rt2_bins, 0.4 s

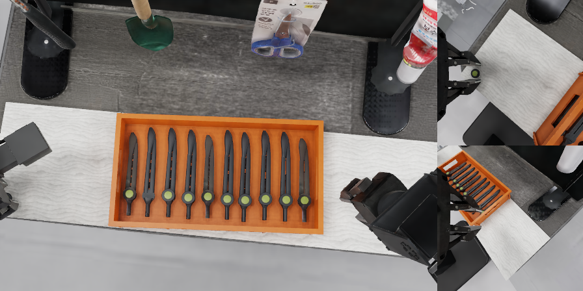R 406 -210 125, 17 19 -97, -65 -72 -25, 31. L 381 332 21, 1 0 -100, -79 -61 -1, 30. Camera 298 -21 950, 21 2 -98, 9 -100 0

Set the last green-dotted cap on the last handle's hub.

0 128 128 128 128 128 128 181 128 128 125 128 129 128 226
